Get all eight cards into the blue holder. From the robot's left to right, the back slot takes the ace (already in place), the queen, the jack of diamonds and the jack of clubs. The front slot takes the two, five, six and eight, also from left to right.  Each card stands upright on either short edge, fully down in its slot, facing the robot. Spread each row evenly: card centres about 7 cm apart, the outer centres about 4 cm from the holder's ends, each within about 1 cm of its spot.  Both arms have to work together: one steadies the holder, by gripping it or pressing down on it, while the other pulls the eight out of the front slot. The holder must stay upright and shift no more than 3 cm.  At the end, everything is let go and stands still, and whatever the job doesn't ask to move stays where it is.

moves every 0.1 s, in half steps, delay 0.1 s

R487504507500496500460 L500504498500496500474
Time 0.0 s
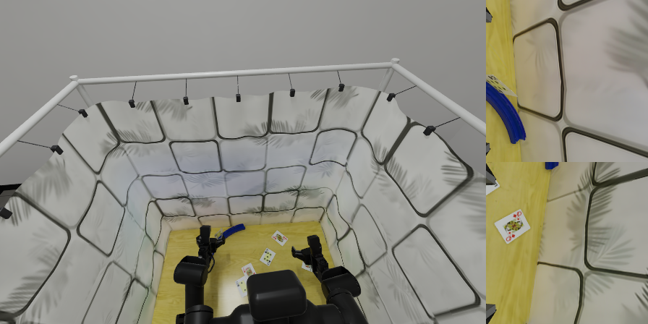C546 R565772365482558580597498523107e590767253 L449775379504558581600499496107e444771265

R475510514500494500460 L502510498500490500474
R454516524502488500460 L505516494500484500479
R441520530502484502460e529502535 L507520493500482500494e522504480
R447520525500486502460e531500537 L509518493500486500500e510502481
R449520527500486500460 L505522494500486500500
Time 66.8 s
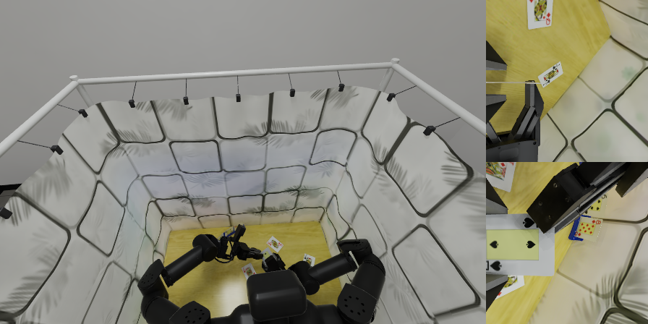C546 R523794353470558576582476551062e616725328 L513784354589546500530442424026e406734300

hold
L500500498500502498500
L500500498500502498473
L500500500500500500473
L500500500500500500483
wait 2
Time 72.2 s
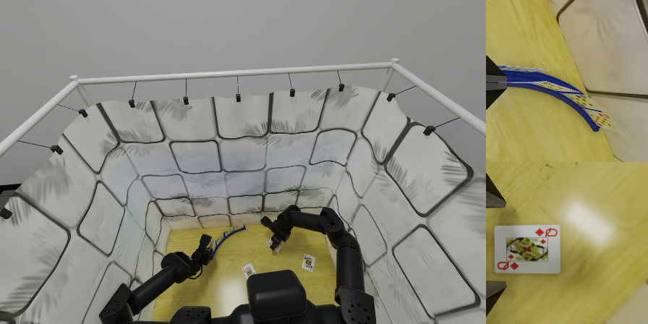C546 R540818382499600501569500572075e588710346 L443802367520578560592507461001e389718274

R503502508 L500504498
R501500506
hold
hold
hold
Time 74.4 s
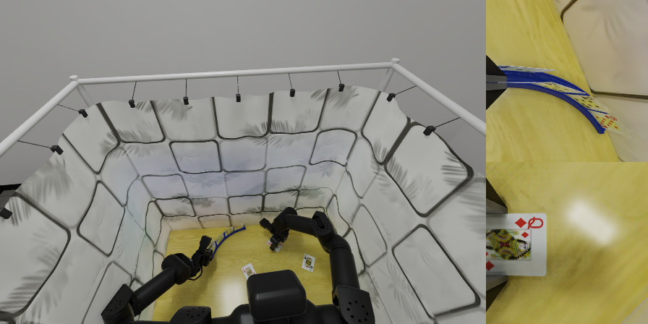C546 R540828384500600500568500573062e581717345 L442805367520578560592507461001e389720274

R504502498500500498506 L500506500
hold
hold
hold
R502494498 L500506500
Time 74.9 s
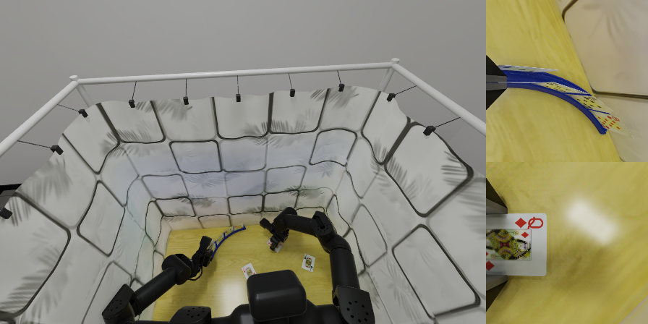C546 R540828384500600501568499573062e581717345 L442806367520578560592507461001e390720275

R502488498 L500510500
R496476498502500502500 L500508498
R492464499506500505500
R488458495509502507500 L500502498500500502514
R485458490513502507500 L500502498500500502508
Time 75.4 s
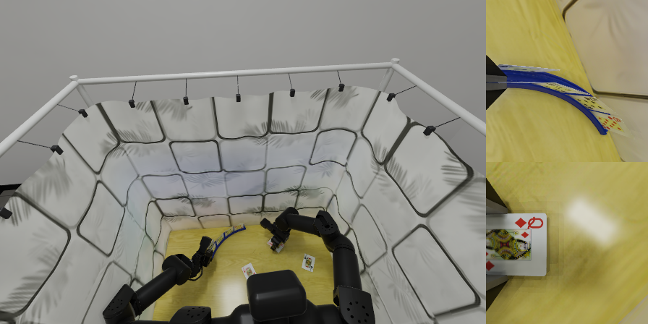C546 R541824382500600503569498573062e586715345 L442807367520578560592507461002e390720275

R482460482517502510500 L500498496500500500505
R478462478519502512500 L499494494
R477466472521502514500 L493480485
R475468465523502514500e567516468 L492470477
R478470462525502514500e564520464 L497458474498502500500
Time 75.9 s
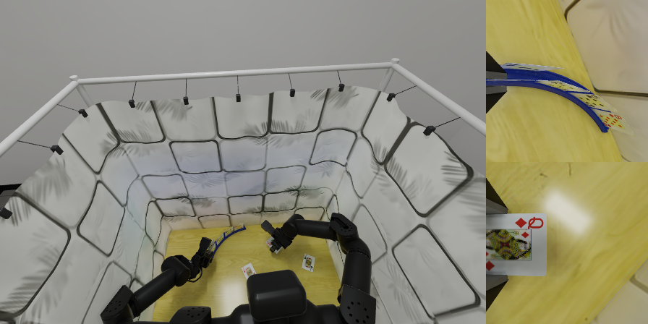C546 R537816378493598520571491570062e601713341 L442805365520578559592507461008e389719273

R476470461525502514500 L503452472496504498500
R477470464523502514500 L530454483492512495520
R477470466521502514500 L555462491489518491520
R486480477513502509500 L546472502493514491514
R486482477513500507500 L546476506493514493500
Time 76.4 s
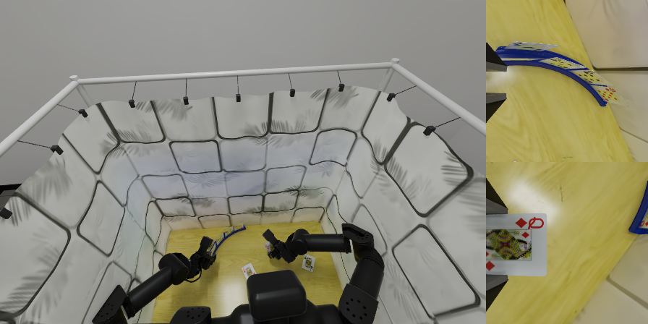C546 R533809370483590540574485566062e613717333 L449796359528581551588499453025e388714272

R484476480519502508500 L560478504487520491500
R484482476513502509500 L562476508489518489500
R486484475513502509500 L555476511491516491500
R488478477519502510500 L562478506487520491500
R487484473513500507500 L558476508491518491500
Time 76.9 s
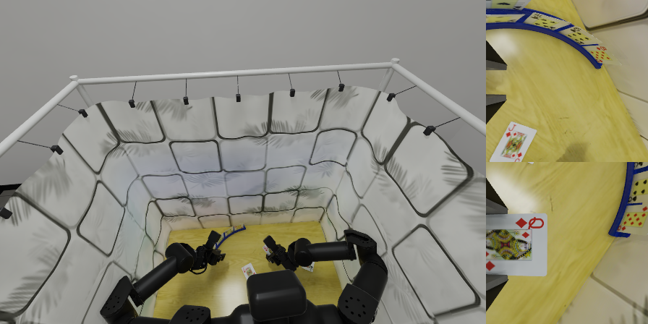C546 R529803365477580555576480561062e618721329 L465792358544583534577484439026e391719282

R488486475511502507500 L555476509491518491500
R486478479517502510500e510524479 L564478504485520489500
R488482475515502508500e510524479 L562476508487518489500e531528551
R487484473513502509500 L560478508489518491500e533526549
R482478476517502510500 L566478506487520489500
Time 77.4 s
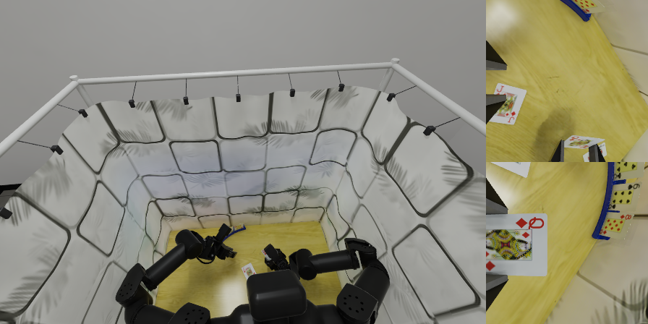C546 R527799360473570566579476557062e620725324 L480787358556582516564470430026e398724294

R488484477513502507500 L558480506489518491500
R488486477511500507500 L556480507489516491500
R486484479513500507500 L562480504487520491500
R488488481509500507500 L556482505489518491500
R489492485506500505500 L556480505489518491500
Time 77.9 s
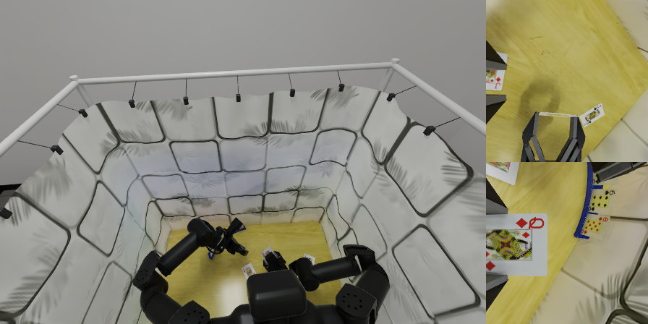C546 R525795355471560574581474553062e620729322 L496783359565576496548455424026e408726307

R493492491506500505500 L562480504487520491500
R491492491504500504500 L560480504489518491500
R495496493 L554490501491514493500
R494496497e501510492 L548500501490512495500
R496496500e501510492 L544502498492510495500
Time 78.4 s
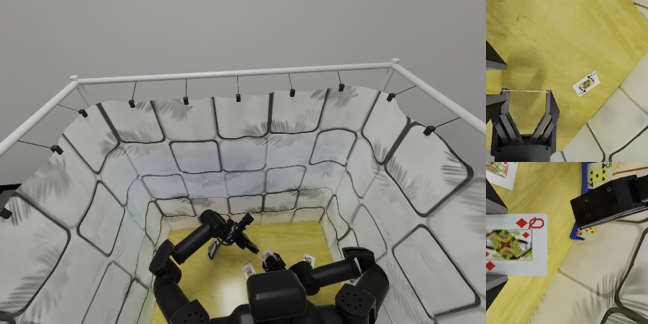C546 R524794353470558576582474552062e620731321 L510780358569569478532444424026e418727317

R498496502 L530508499498506498500
R498496504 L522514496
R498496502 L519514494
R498498502 L515514495
L512510497
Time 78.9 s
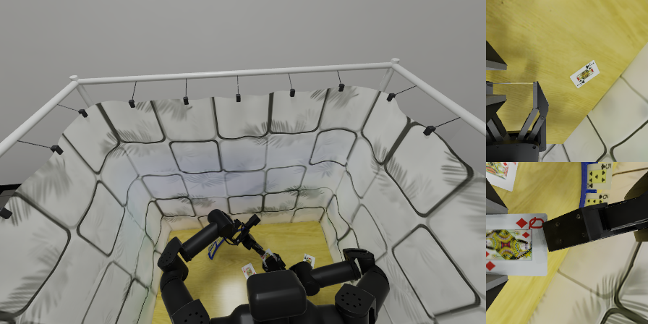C546 R524794353470558576582475552062e621732320 L516782357569568475530443424026e423728320

L510510499
L508508499
L508510499
L510510497
L506508499
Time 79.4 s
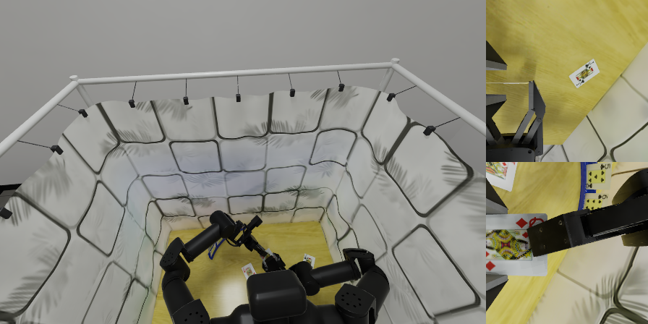C546 R524794353470558576582475552062e621732320 L519785356569568475530443424026e424730320

hold
Re503508492
Re503508492
R502502498
hold
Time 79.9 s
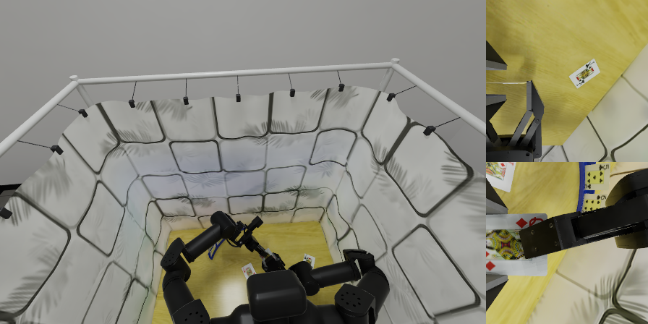C546 R523794353469557576582475552062e621732319 L519785356569568475530443424026e425730320

hold
L498496500
L496494500
L496494500
L498496502
L500496500498500500473
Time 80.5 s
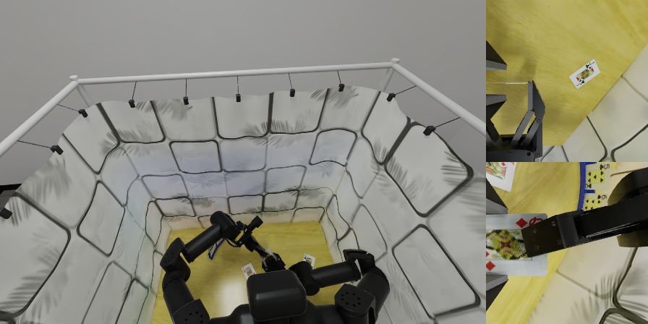C546 R523794353470558576582475552062e621732319 L519785356569569475530443423026e425730320

L500498500498500500473
L500498500500500500483
hold
hold
hold
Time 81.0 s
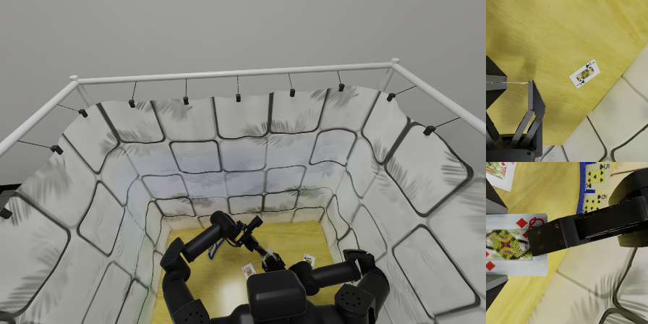C546 R523794354470557576582475552062e621732319 L518784356568569475530443424001e425730320

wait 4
R500500500500500500514
R500500500500500500513
R500500500500500500510
hold
hold
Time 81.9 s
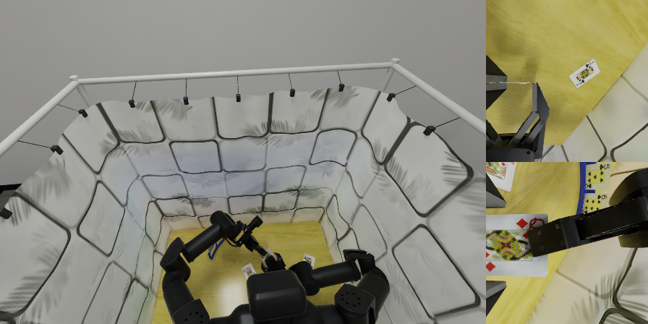C546 R523794353470558576582475552074e621732318 L519784356569568475530443424001e424729320

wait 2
R507494493 L491500509
R512490483498502500500 L482498516500498504499
R530494481492510501500 L461498530505494509499
R542502482484516502500 L446496535509492513499
R549510495480522504500 L434498538510490517499
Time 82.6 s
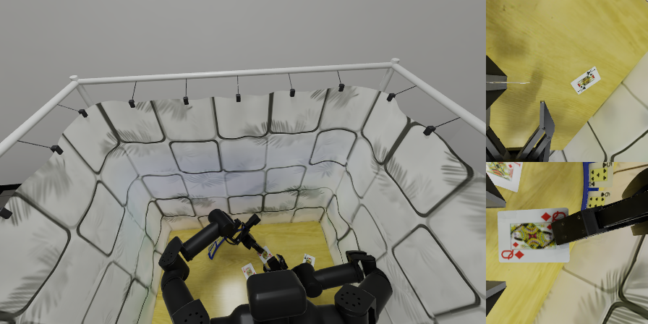C546 R529793350474562574585478548075e624731316 L511784361565573479535446423001e423727320

R546514504480522504500e525496472 L436494536510490517499
R535512507486518503500e518500476 L451494529507492513499
R536514505486518503500 L449494527509490515499
R542518506482520504500 L439496530510488517499
R539516508484518502500 L445494527509490515499e478468496
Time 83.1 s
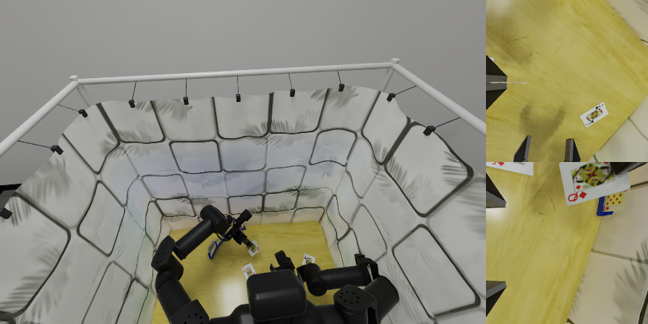C546 R538797350483573567592488537075e629729311 L498783368557582490548457423001e418723319

R541516510484520502500 L447494527509492515499e480466498
R545518508482522504500 L439494530510490517499
R541516510486520503500 L443496527509490515499
R539516510484518500500 L447494525509492515499
R543520508480520502500 L441494528510490517499
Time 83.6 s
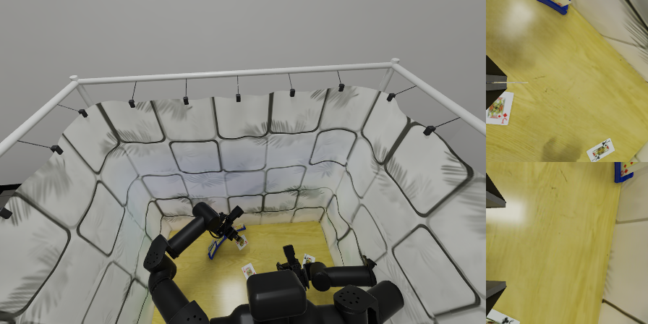C546 R547802350491582556597495523075e633726308 L484782375545589501559470425001e413717318

R539512514488518503500 L447494525509492515499e486470497
R539512514488518503500 L450496523507492515499e488468499
R543518510482522502500 L437496530510490519499
R543514514486520501500 L443496527509490515499
R541512514486518503500 L443496525509490515499
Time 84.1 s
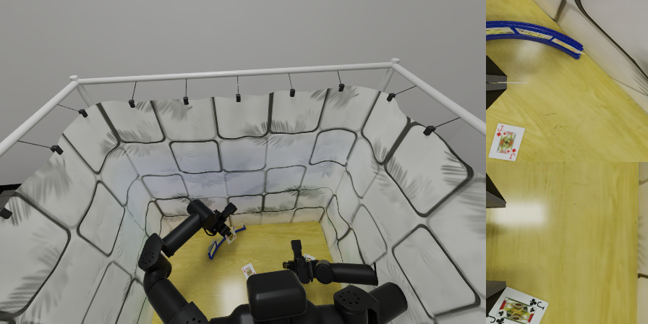C546 R557806351497590542600500506075e635722306 L470781381532594511568486428001e411711317

R545516510482522504500 L437498530508488517499
R541514514486520501500 L445498525507490515499e492476497
R545516514484520502500 L452508523507492515499e494478497
R553520513478526504500 L445516525509492515499
R565522518476528502500e507496491 L454532520507492511499
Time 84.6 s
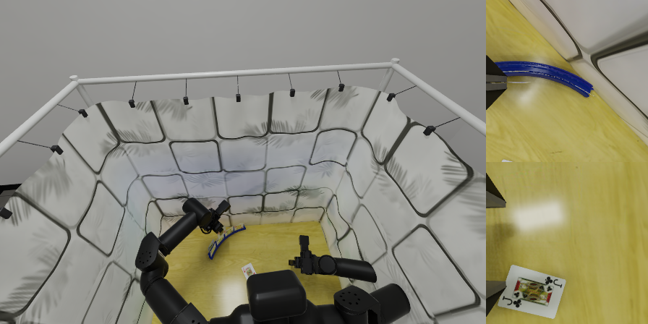C546 R569812352500597523599503485075e637719305 L455782389516596521575502434001e409708316

R555520517480524502500e503500492 L471540511503494506499
R541516510486518501500 L486538503
R531512507488514501500 L494534501
R527510507488514501500 L502532500
R527508511492512501500 L502532496
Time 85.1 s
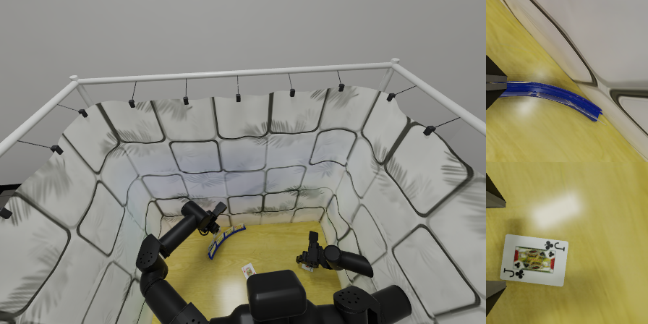C546 R577815353501600509596502471075e638719304 L451788391513596524577505437001e409710315

R521506510494508501500 L502526496e504498502
R517504508494508501500 L502522498e502496504
R511502507498506500500 L498512500
R509502507498504500500 L500510500
R512504505496506500500 L502512502
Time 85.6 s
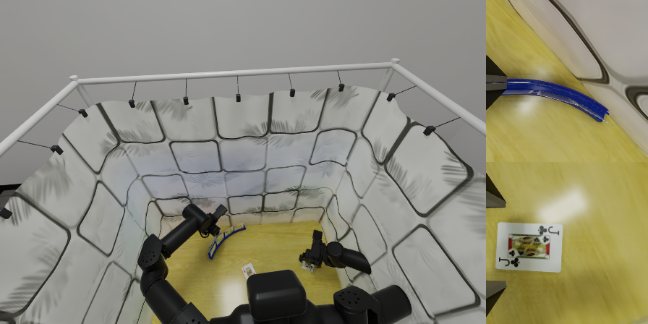C546 R582817354500600503593501464075e638718304 L451793390513596523577505437001e409711316

R513504507496506500500 L502518500
R509502507496504500500 L502518498
R503500506 L502512498
R501500506 L502506498
R499500506
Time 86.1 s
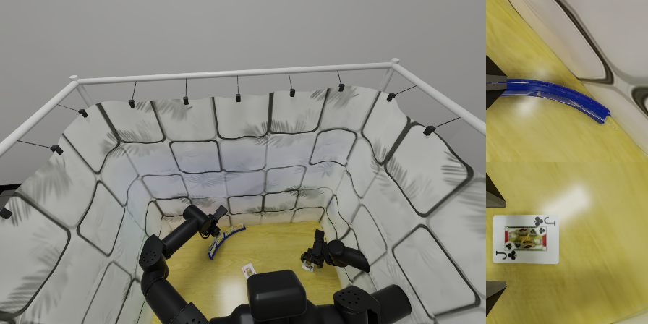C546 R584818354501600500592499461075e638718305 L451796390513596523577505437001e409712316

R499498506
R498498504
R498498504
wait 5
R498522504 L500500502
R495540508502502502500 L500502504
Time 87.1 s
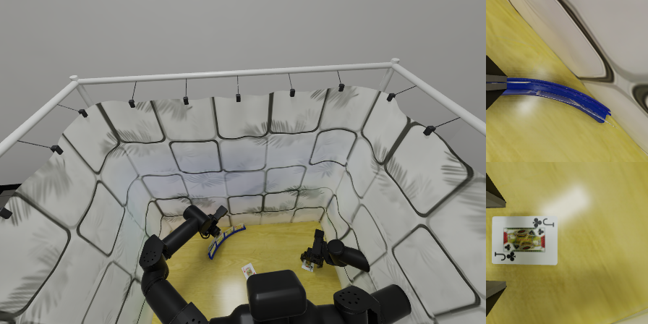C546 R583818355500600500592500461075e637719305 L451796390513596523577505436001e410712316

R498538502
R502532496
R502530496 L500502500
R501530494
R503526494 L500504500
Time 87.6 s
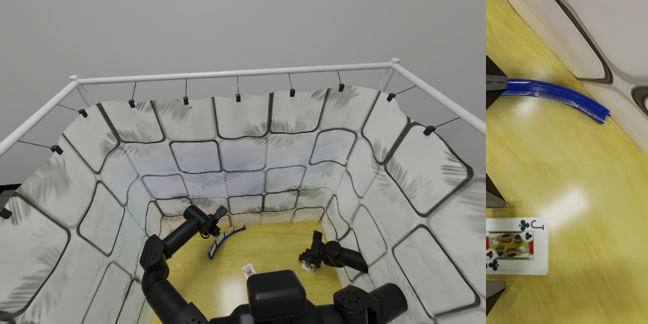C546 R583826356499600501592501461075e635723307 L451797391513596523577505436001e410712316

R502518496
R502510496 L500504500
R500506496 L500506500
R501504494498500500483 L500508500
R503504494498500500483 L500508498
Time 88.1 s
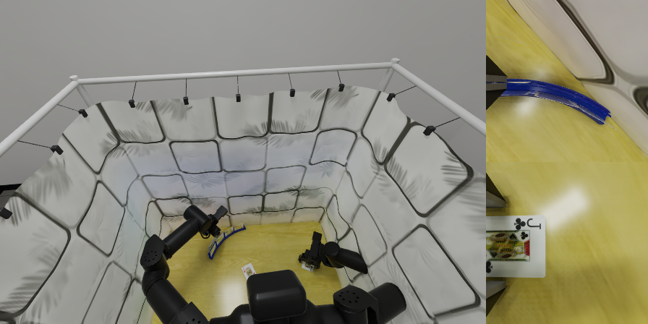C546 R582828357499600501592501461073e634724308 L451797391513596523577505436001e410713316

R503504494498500500488 L500508498
R500504496 L500510500
R500504496 L498510500
R500504496 L500508500
R500504496500500500506 L500504500
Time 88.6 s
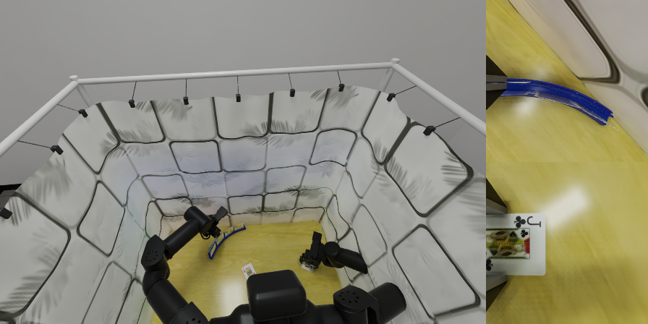C546 R583828356500600501592501460063e634724308 L451799391513596523577505436001e410713316

R500504496
R500504496
R500504496
R501504494
R501504494
R503504494
R503504494
R503504494
R503504494
R501504494
R501504494
R503504494
R503496494 L500506500
R503486494 L500512500
R494468495502496498500 L500510500
R486454501506492499500 L500504500
